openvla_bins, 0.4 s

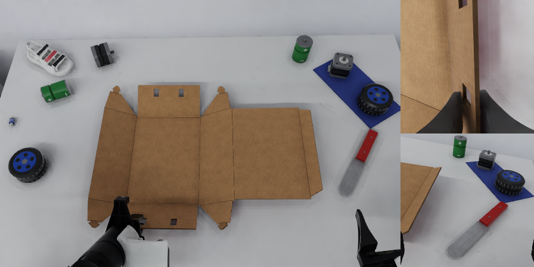R 302 130 569, -3 -70 72, 98 -15 -10, 88. L -122 169 679, 18 -17 97, 0 99 17, 10. Camera 706, -2 -49 -87

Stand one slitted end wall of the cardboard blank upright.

128 128 128 128 128 128 255 128 125 128 131 127 128 0
